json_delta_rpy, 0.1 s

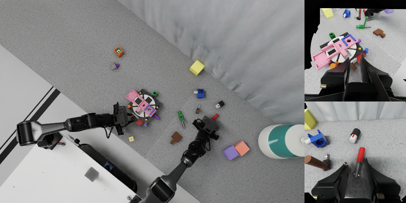R 575 -325 21, 77 6 -64, 5 -100 -3, 36. L 335 -2 113, 58 -48 -66, -67 -74 -6, 24. Camera 274 -165 1503, 13 9 -99, 61 -79 1

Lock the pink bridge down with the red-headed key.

{"right": {"position": {"x": -0.5, "y": 0.0, "z": 0.0}, "rotation": {"roll": 0.1, "pitch": 0.1, "yaw": 0.0}, "grip": 0.35}, "left": {"rotation": {"roll": -0.1, "pitch": 0.0, "yaw": 0.1}, "grip": 0.23}}
